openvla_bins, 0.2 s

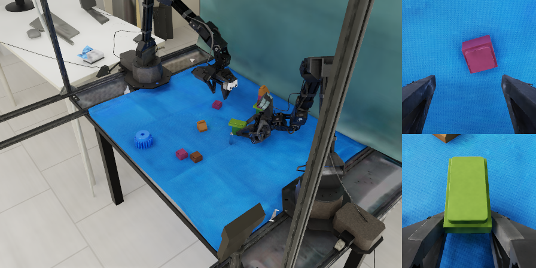R 149 -16 1380, -84 11 53, 38 -59 72, 31. L 74 -161 1472, 0 77 64, -69 -46 56, 57. Camera 891, 0 -77 -64

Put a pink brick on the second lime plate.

128 128 128 128 128 128 54 127 129 133 128 113 115 200
